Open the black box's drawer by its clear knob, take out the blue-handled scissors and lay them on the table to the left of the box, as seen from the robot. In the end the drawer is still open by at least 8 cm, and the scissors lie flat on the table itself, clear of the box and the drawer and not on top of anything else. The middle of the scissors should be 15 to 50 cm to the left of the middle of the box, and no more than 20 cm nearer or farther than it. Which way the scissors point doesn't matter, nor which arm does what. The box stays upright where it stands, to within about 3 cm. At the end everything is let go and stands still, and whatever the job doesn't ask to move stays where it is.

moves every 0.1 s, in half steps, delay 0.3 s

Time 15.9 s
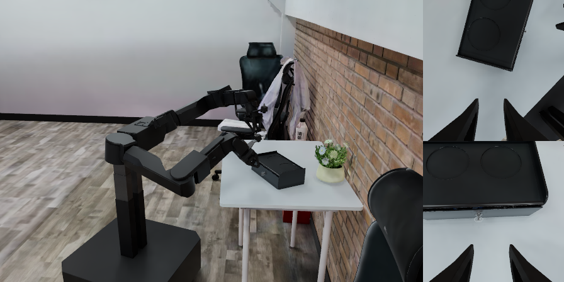C520 R552676642562576522535498406042e470657578 L557652695523593471422500437030e504619776

R515524526499494507500e517490525
R512520519499496507500e512488519
R515512509
R509506511
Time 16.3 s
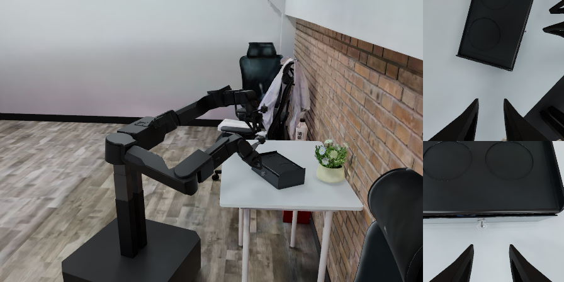C520 R556680646558578523538499407042e472657582 L557652696523593471422500437030e504619776

R506510515499498503500
R506512515
R509514516500496504500
R509512516
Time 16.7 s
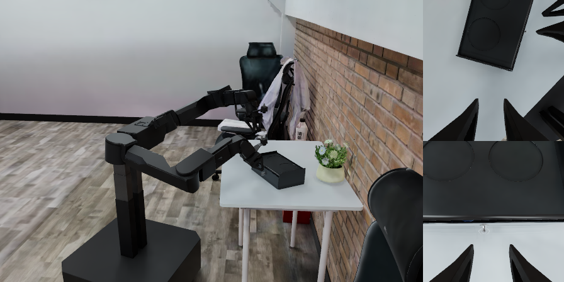C520 R557682648556580523539499408042e474656585 L557652696523593471422500437030e504619776

R507508510
R503506507
R501504508
R501504508
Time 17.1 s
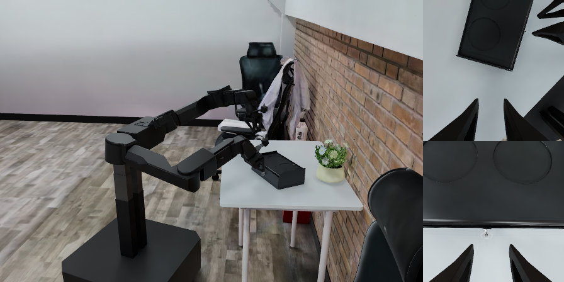C520 R559684649554581523540500408042e475656586 L557652696523593471422500437030e504619776

R501504508
R501504508
R501504506
R499502503
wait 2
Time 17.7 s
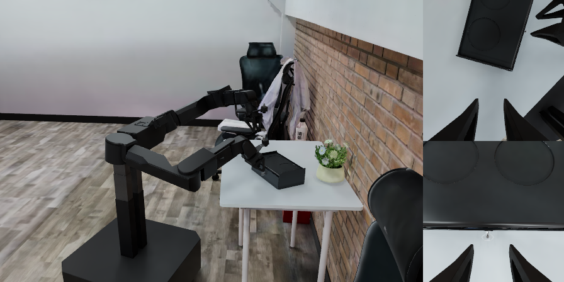C520 R559684650554581523540500409042e476656587 L557652696523593471422500437030e504619776

R502514504
R505524507
R506532508
R503536507
R502538506500502504500
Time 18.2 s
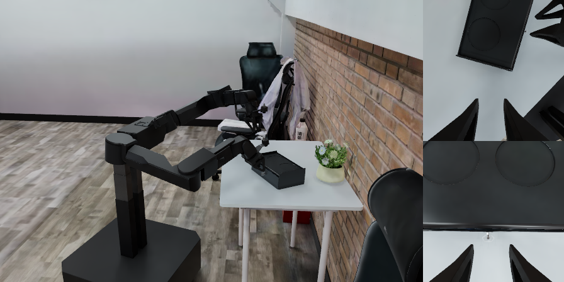C520 R559684650554581524541499409042e476656587 L557652696523593471422500437030e504619776

R501532502
R502528506
R502528504
R502532504
